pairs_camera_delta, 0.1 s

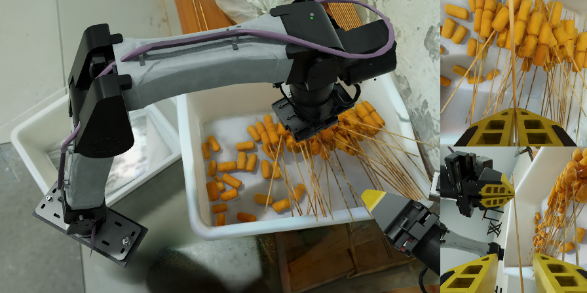R 227 80 642, -68 -57 47, 39 26 88, 32. L 151 -31 696, 20 36 91, 87 -49 0, 2. Camera 802, 0 -43 -90

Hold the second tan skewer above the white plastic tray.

R: rotation rx=+0.1 ry=+0.0 rz=+0.0 grip=+1 | L: position x=+10 y=+7 z=-12 rotation rx=+0.4 ry=+0.8 rz=-1.5 grip=-1
